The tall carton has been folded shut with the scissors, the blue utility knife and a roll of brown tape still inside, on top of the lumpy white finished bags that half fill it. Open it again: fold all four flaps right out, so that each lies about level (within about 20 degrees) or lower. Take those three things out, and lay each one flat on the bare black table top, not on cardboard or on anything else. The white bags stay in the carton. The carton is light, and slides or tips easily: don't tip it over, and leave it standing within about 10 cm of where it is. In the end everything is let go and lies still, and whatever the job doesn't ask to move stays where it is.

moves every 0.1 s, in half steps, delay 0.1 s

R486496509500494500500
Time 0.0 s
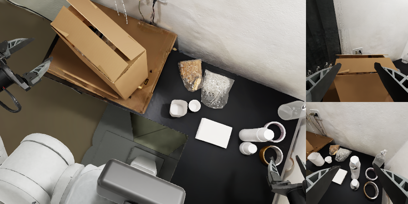C581 R605699240501559581600498500082e535680156 L421664317568524569571501430083e409677205

R472494517500490500500
R437484539497476499486e519474467
R408478555497464499486e535464457
R388478564496456499479
R384478569496456499486
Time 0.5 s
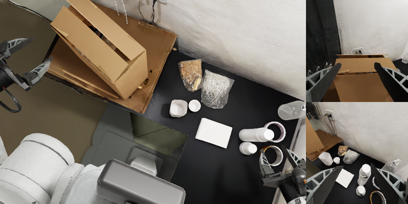C581 R592695249487559579598498518067e540676152 L421664317568524569571501430083e409677205

R379472573497454499480e579474491
R379470575497454499487e601470499
R377476569493452498481
R378472571497452499487
R380468572499454498480
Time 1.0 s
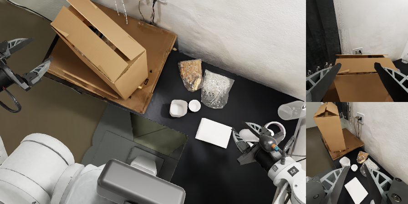C581 R559688269455563564581499559033e563671157 L421664317568524569571501430083e409677205

R380470572497454499486e622478597
R380474570501456504483e603482610
R385482567504460505490
R381488568509468514492
R377492569514474523500
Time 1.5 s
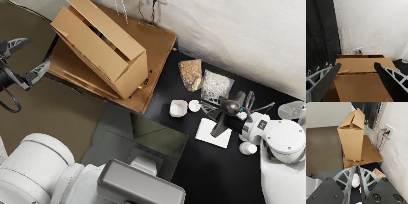C581 R532683284435560546558500582010e581671179 L421664317568524569571501430083e409677205

R374504566519482534500
R373512562523490539500
R381520553520494542500
R389522546518496543500
R423520533512498530500
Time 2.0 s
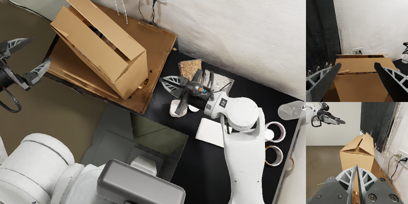C581 R501684301416527546548498588005e567685194 L421664317568524569571501430083e409677205

R449516519506498519500
R478506509503500510500
R492506501e484506501
hold
hold
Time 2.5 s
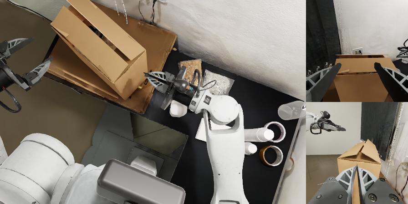C581 R492686304413514547547500588005e557690196 L421664317568524569571501430083e409677205

hold
hold
R485502507
R473504513
R449504523
R435506532
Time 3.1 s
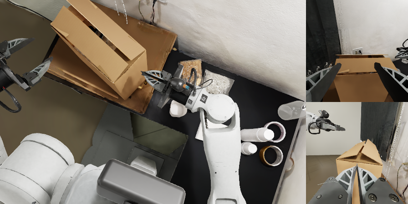C581 R488687306413514547548500588005e555690198 L421664317568524569571501430083e409677205

R432502530
R440502528
R448494521
R452488513499498498500
R456468489501496496500
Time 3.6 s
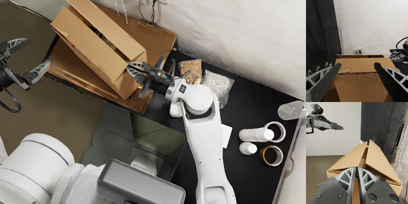C581 R474687313413514547547500588005e547692205 L421664317568524569571501430083e409677205

R457450465498494494500
R447448441500490494500
R437460430499488492500e481504485
R434496425498488492500e478506471
R434518427498490494500
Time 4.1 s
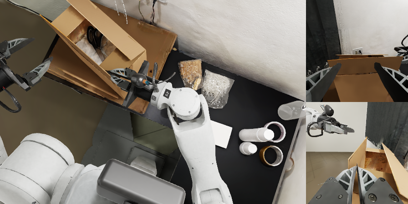C581 R461680302411521541542499591005e545692204 L421664317568524569571501430083e409677205

R450556443496494495500
R466574459
R484572478
R494554489
R502510499
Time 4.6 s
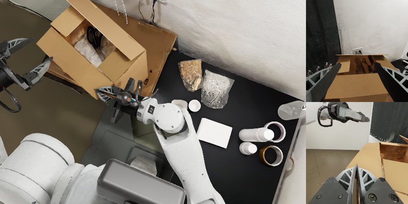C581 R452692292410524537538499592005e542693197 L421664317568524569571501430083e409677205

R505478503
R513452515503502503500
R521440527504504505500
R543466549504508507500
R560490569508512512500
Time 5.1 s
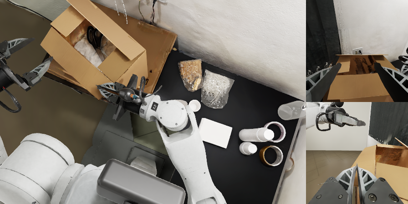C581 R456686295410522539540500592005e542693199 L421664317568524569571501430083e409677205

R574514585506514511500e492500520
R577516589506514511500e488500529
R570508580504512507500
R561506566501508504500
R550474557503506503500
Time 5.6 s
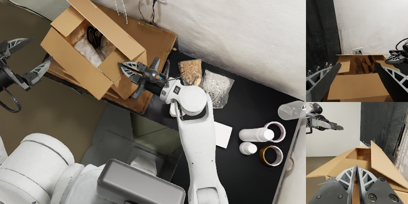C581 R472688314413512549549500587005e542693205 L421664317568524569571501430083e409677205

R544454551501508502500
R551446559501512502500
R561452571502516499500
R567486577502520499500
R566516575502520499500
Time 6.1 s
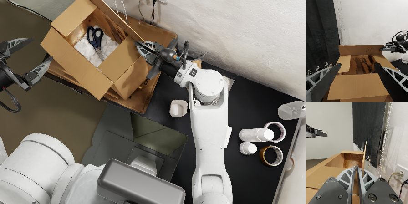C581 R486679330419511557558500582005e544691214 L421664317568524569571501430083e409677205

R552558557500516500500
R537576543500512500500e483500507
R518572522497508499500e481502500
R506552506
R503524501
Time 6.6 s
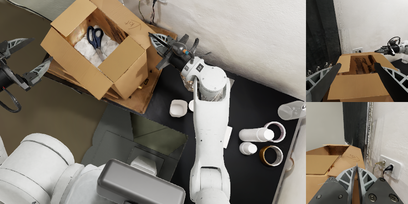C581 R495692341426511566566499575005e542690218 L421664317568524569571501430083e409677205

R500510500
hold
hold
R510494491 L510504511499498503500
R519488479 L518506524497498505500
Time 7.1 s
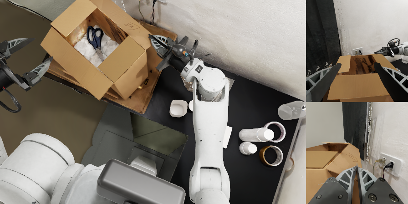C581 R496694340426511566567500575005e543691216 L421664317567525570572501430083e408677206

R544474454 L543512549494496508500e478496518
R563464434 L559518573490492514500e472500536
R582468417499508498500 L580524584487492517500
R590478408497512499500 L587520594489492518500
R592488401497514497510 L592518596491494518500
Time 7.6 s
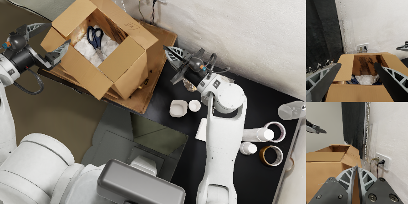C581 R510688326428511568569500573005e547692203 L433670334557539572578503437083e404678215

R593494403497516497510 L590514597491494518500
R592496401495516497514e495486394 L573512582490492522500
R593498403494516496509e491480400 L554508564490490528500
R595496404494516496512 L528506541490488541500e342322604
R594498402494516496508 L506528525480482563500e343264631
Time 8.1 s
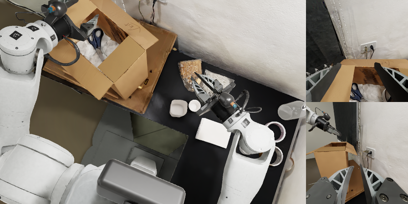C581 R533686301438516577578501563023e549689177 L449672353544552574582511444083e396674241

R594498402496518495511 L490542509473478580500e378212663
R593498403494516496508 L473546496469474594500e439080696
R593498403494516496512 L454546488469470605500e527028701
R594498402496518495508 L423548483468462615500e609052694
R594498402494518496512 L408546483474462607500e645138657
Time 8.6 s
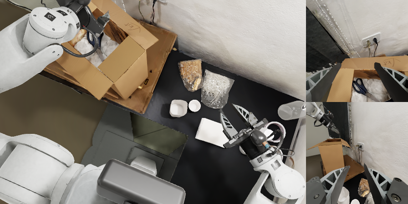C581 R557685277450520584586501551041e545680157 L455674356522569569578530446083e379632263

R595498404492516496508 L419532484480466593500e662236624
R598500405492520494513 L450518487489480564500e631340580
R600504407490524495509 L486504494497496530500e572432535
R601514417477532493516e493450452 L497502499499500509500
R604522426465542490512e493446452
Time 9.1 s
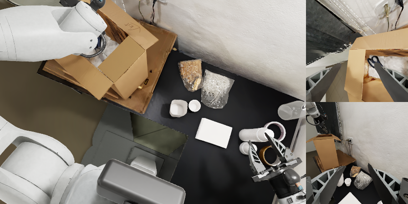C581 R582685253468529590594501534060e540671146 L444678354478576562567558453083e398589282

R585524445459540490516
R573524460461540490510
R548514478472528492509
R527506487482516495500
R511502494491508497500
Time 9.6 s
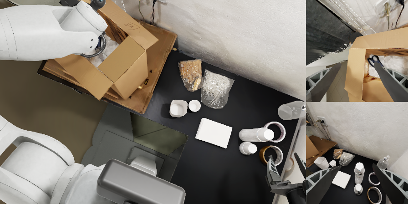C581 R601691242499557582600499501081e539663139 L444679354478576561567558453083e398589282

hold
hold
hold
hold
L492514507
L483528514
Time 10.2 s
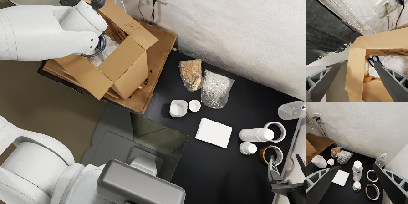C581 R601691241502559581600498499082e539662139 L444679355478575562567558453083e398589282

L467556521
L457574529
L461568521
L471552514
L483514507
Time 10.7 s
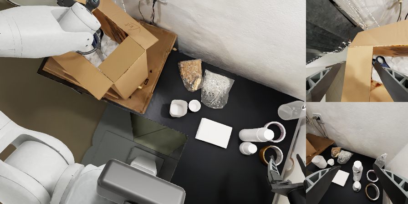C581 R601691241502559581600498499082e539662139 L437691361478575562567558453083e397594285

L488486502
L492450507
L490432507
L478426522498500492500
L465428534496500489500
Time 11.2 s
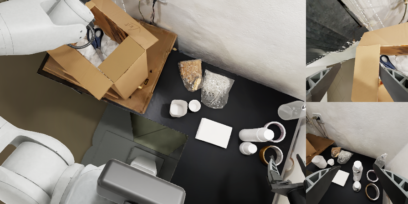C581 R601691241502559581600498499082e539662139 L434683363478577560566557452083e395593281

L444446554496498487500
L434468561493498483500e496482480
L426506558491496484500e513478500
L424522558492498488500
L443558539488498489500
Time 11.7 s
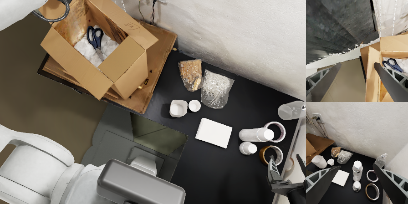C581 R601691241502559581600498499082e539662139 L421676376490583555573544448083e391592276

L457576524488496489500
L480568509491500492500
L485548501494500496500
L498510494494500494500
L503480495494500494500
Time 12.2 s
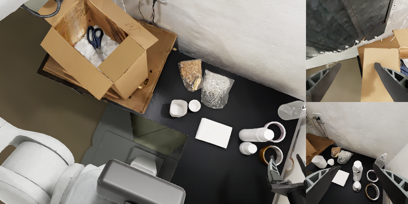C581 R601691241502559581600498499082e539662139 L414688381496587549577534446083e393595281

L513460489492500488500
L525456479488500483500
L554468457484498476500
L578484437480498471500e493486483
L601494421476502466500e493490483
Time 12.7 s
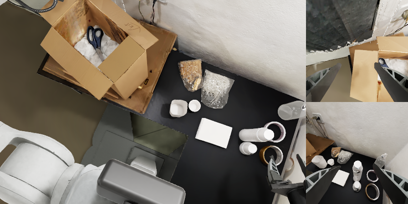C581 R601691241502559581600498499082e539662139 L423681374510592539581515444083e392593278

L601494417474502466500
L604496414474502464500
L606496413476500464500
L606494413476500464500e495496491
L606494413476502464500e501492496
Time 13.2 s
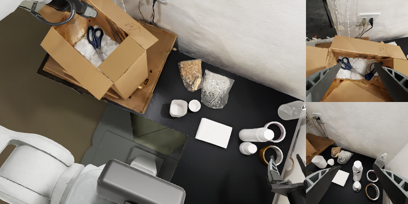C581 R601691241502559581600498499082e539662139 L450680353540590518580476445083e389594275

L599498415475502468500
L599500415475502468500
L584516427481502475500
L570532435486500482500
L554556445491500492500e511510522
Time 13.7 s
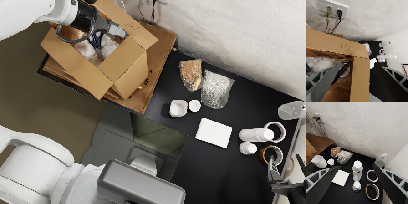C581 R601691241502559581600498499082e539662139 L474680334563578502569446451083e389595275

L545572450e520510529
L529562459
L521544468
L512508484
L506482487
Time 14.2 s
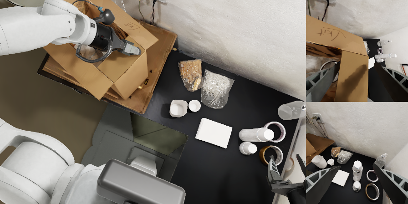C581 R601691241502559581600498499082e539662139 L483692325565576501567443453083e392597280

L510448491
L513430487
L528424476506502504500
L540430466509502510500
L557452450514504517500e533440491
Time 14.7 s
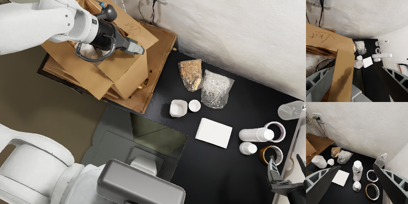C581 R601691241502559581600498499082e539662139 L487680321562578501570446453083e392591276

L567474441519502521500e556432505
L568510432518504524500
L560540432515506527500
L543568444513506527500
L528582457512504525500
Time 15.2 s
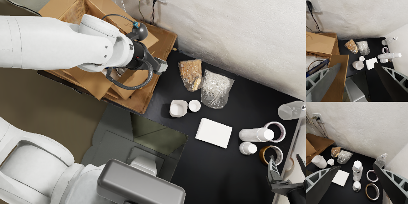C581 R601691241502559581600498499082e539662139 L503679310547587516578468446083e408577280

L512570471506504519500e565516551
L503552478502504512500e529528539
L498514492498500501500
L491488497497500497500
L475454506496500489500
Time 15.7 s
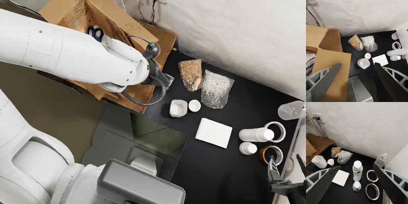C581 R601691241502559581600498499082e539662139 L505689305538591519580478444083e418578287

L461436510494500483500e380526448
L451430524496496480500e364550437
L447434530495494478500
L462452525496496482500
L478466518499496485500
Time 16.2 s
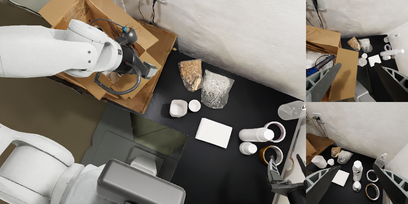C581 R601691241502559581600498499082e539662139 L493676309548586515577466446083e394586275

L490484507500498494500
L499494503
hold
hold
L499498498e499500498
L497496503502502499500e496500495
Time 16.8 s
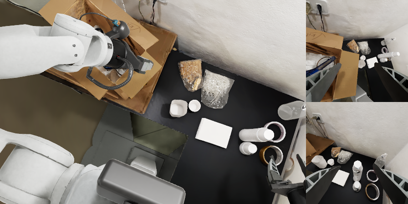C581 R601691241502559581600498499082e539662139 L491673310552584515576463447083e388591271

L495492512503500497500e493502492
L492488520505500496500e489504487
L489484525506500494500e486508483
L486480528508500493500e482510478
L485478530510500493500e479512475
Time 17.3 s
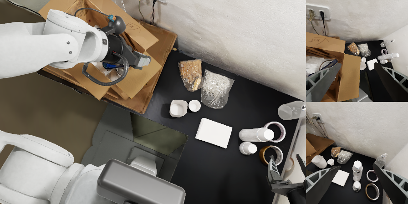C581 R601691241502559581600498499082e539662139 L490671314555582518574463445083e386592269

L485474532511500490500e479516473
L483474531511500490500e476520472
L481472531513502489500e476524472
L482472529513504487500e476528472
L483472526511506488500e477532476
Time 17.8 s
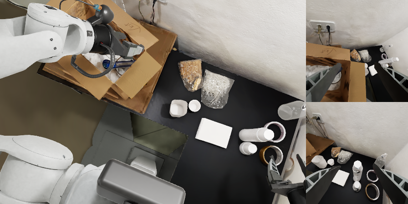C581 R601691241502559581600498499082e539662139 L485665322561575525570463439083e381596263

L487474523511508488500e479538480
L492478520513508487500e479540481
L495482512511510488500e482542485
L499484504510514491500e487544492
L503488503510516493500e489546497
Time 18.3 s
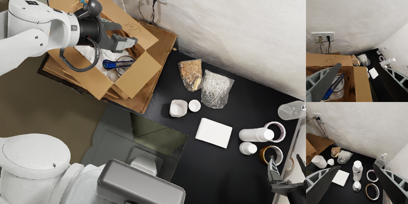C581 R601691241502559581600498499082e539662139 L482661326570567526562463430083e376605258

L508492499510518493500e492546502
L513496494508520493500e496544508
L516500491510522497500e501540515
L519504488508524499500e504536520
L520508485507526502500e508532525
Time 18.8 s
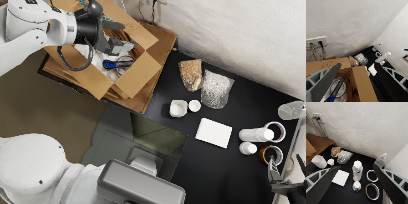C581 R601691241502559581600498499082e539662139 L484662324576563518547467418083e375615260

L520512485508526506500e509526529
L518514484509526508500e512520530
L515518482507526510500e514514529
L508522485507524515500e514508531
L502524487507524517500e516500531
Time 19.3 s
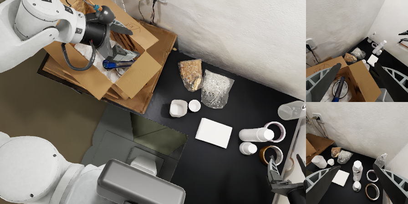C581 R601691241502559581600498499082e539662139 L487667320573568505529475407083e377620266

L497524490508522518500e516492531
L491520499509520522500e516484531
L485512507509518522500e517476528
L479508513511516522500e516472522
L472508517512512524500e512472517
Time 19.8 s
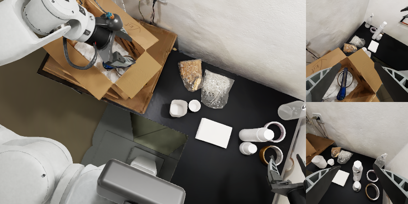C581 R601691241502559581600498499082e539662139 L484675318559581496515484402083e381619273

L468506517510510524500e511472515
L464506518510508524500e510472511
L461504521509504522500e509474508
L461502521507502521500e508474504
L463500521506502519500e508476504
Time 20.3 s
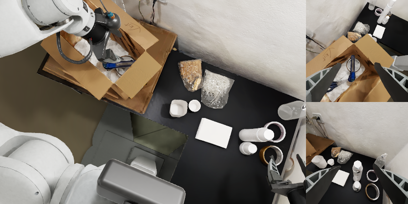C581 R601691241502559581600498499082e539662139 L474677322541591499511494401083e384613276

L466498519507502517500e505478503
L469496516504500513500e504482499
L475496512504498511500e502484499
L480496511503498510500e502488499
L489498506e502492499
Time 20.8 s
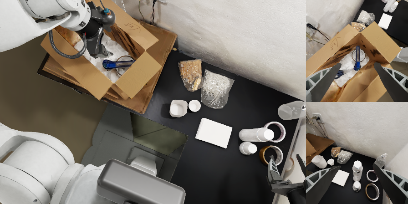C581 R601691241502559581600498499082e539662139 L466677326529596502511499401083e385608276

L494500502e500496500
hold
hold
hold
hold
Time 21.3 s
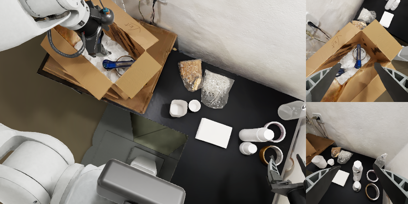C581 R601691241502559581600498499082e539662139 L465677326528596503511500401083e385607277

L502514499501502502500
L504528499501502504500
L504564494499502511486
L508590491497504518486
L510616484496506520479e556478556
L510626486497506522486e569484564
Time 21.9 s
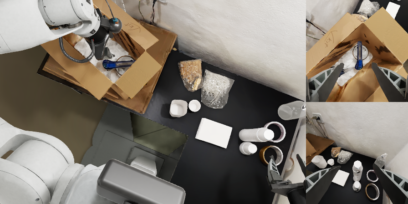C581 R601691241502559581600498499082e539662139 L467691327520598504509502400067e390606282

L499622485495504518489
L502610487495502510495
L499578492
L498552494e528500520
L499522498e518490511
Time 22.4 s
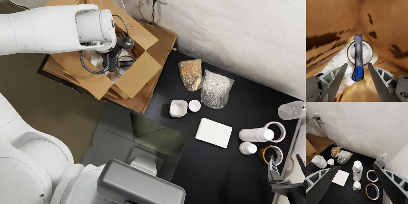C581 R601691241502559581600498499082e539662139 L468715325511599501508500400053e401607293

L496506499
hold
hold
hold
L500518500
L502534499
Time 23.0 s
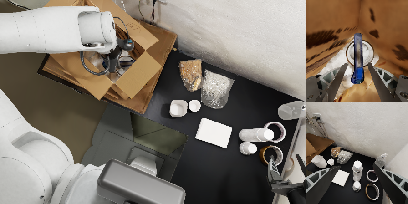C581 R601691241502559581600498499082e539662139 L468718325511599501507501400053e403606294

L501540496
L501534497
L499518498500500500460e515498508
L500506500500500500460e510492505
L499500503501502502462
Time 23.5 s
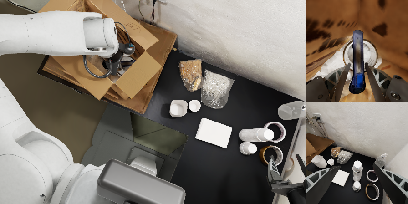C581 R601691241502559581600498499082e539662139 L468724325511599501508500400035e406608296

L500500500500502500469
L500500500500500500469
L500500500500500500469
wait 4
L496484499
L492470501
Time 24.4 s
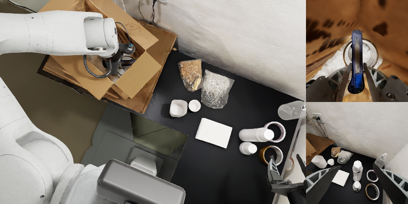C581 R601691241502559581600498499082e539662139 L468724325510599501507500400032e406607296

L489438504
L486412502
L494382506
L501366508e479430454
L506360511e491420452
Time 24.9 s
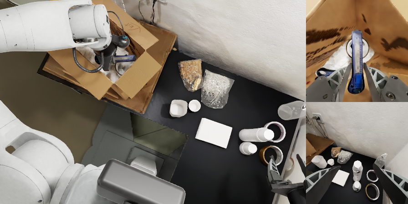C581 R601691241502559581600498499082e539662139 L465705323510600499507499400032e400600289

L501362510
L515388499504496499490
L528414489503494497490
L557450461497490497490e527458491
L579474445494486496490e540462506
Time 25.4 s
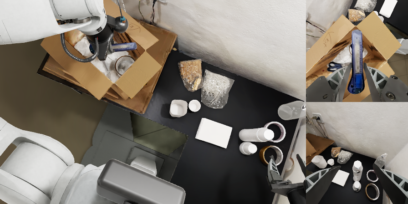C581 R601691241502559581600498499082e539662139 L469678321512599500511498401032e400586281

L590492429495486497490
L600500419492484494490
L602506412490484495490e589442509
L603510414491484497490e615420492
L591518418494484500490
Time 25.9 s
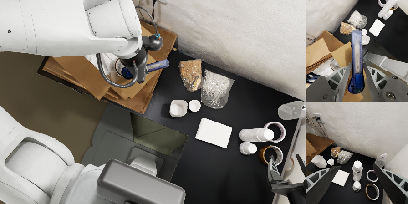C581 R601691241502559581600498499082e539662139 L495676302519598494528489405032e415577284

L589528417494486500490
L584540410494488500490
L581550406494490500490e619486497
L574562405492492501490
L569570406492494501490
